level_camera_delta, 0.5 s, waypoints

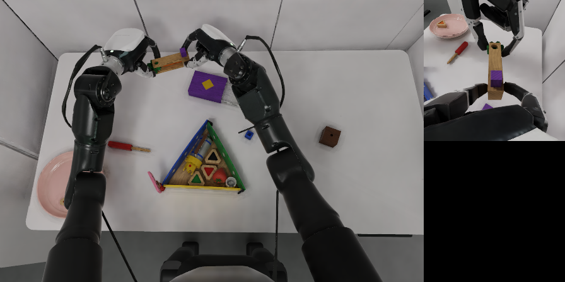R -95 684 463, -75 64 -18, -25 -1 97, 21, tips -11 132 169, -8 176 167, -14 119 104, -35 126 109, -55 129 107. L -175 680 443, 31 95 3, 23 -10 97, 30, tips 3 124 174, 1 177 171, 10 120 106, 31 124 110, 49 127 105. Camera 849, -3 95 32, 100 3 0

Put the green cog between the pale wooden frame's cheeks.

R500500500500500500479t500500500i500500500 L510500503500500500470t500500500i500500500
